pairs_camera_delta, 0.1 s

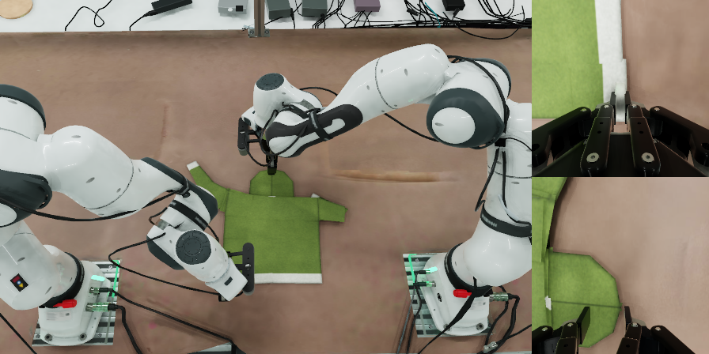R 17 -33 1235, 0 57 82, -1 -82 57, 43. L -97 293 1085, 14 44 89, 1 89 -45, 12. Camera 1125, 1 -45 -89

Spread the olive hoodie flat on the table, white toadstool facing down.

R: position x=-1 y=+6 z=+11 grip=+1 | L: position x=+0 y=+0 z=+0 rotation rx=-0.1 ry=+0.0 rz=+0.0 grip=-12
